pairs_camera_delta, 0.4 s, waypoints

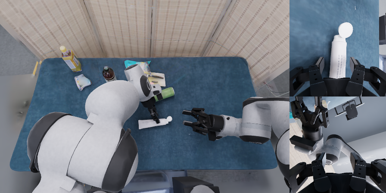R 189 96 706, -98 -19 1, -14 70 -70, 50. L 68 119 875, 40 78 49, 8 50 -86, 52. Camera 894, 0 -38 -92

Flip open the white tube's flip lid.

R: position x=+0 y=+0 z=+0 rotation rx=+0.0 ry=+0.0 rz=-0.1 | L: position x=-18 y=-46 z=-54 rotation rx=-0.6 ry=+0.0 rz=+0.0 grip=+9
